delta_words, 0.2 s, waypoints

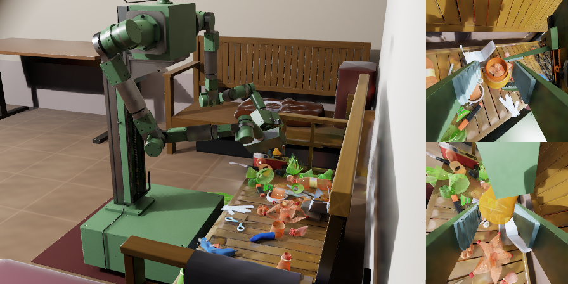R 266 671 1703, 52 67 53, 85 -39 -34, 45. L 278 636 1736, 38 66 -65, -65 -30 -69, 47. Base. Camera 916, 0 34 94, 100 0 0

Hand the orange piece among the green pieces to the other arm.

R right 0 tipaway 0 close 4 L right 2 down 3 near 2 close 1 B500500500
